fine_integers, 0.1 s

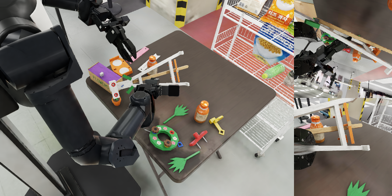R 488 -77 -37, 62 43 -65, -42 -52 -74, 14. L 417 26 106, 4 -86 -50, 30 -47 83, 35. Camera -38 -644 820, 39 49 -78, 78 -63 0
48810,-7684,-3684,-21810,8948,-5918,1374,41713,2627,10647,20711,3406,-1353,3508

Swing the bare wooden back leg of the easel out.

47667,-6994,-2499,-19943,10199,-5314,0,41796,2505,10705,20684,3420,-1357,3391
